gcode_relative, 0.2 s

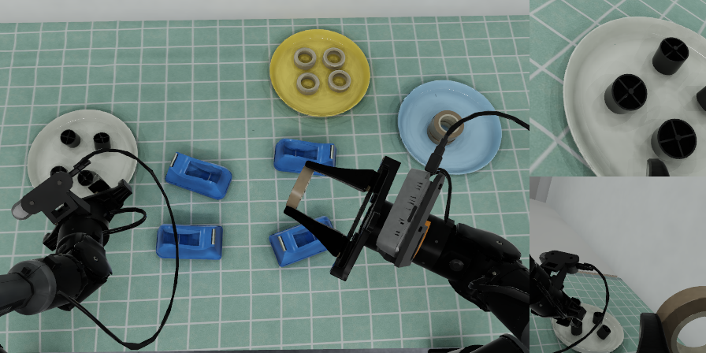R 197 -69 285, 46 89 3, 83 -44 33, 50. L 281 248 61, 73 25 -64, 51 -82 26, 43. Camera -1 0 858, 35 -3 -93, -3 -100 3

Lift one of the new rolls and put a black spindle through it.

T1 G91 G1 X0.0 Y0.0 Z0.0 A0.0 B0.0 C0.0 S44.4
T2 G91 G1 X12.1 Y7.0 Z-10.2 A2.3 B-0.9 C1.2 S44.5
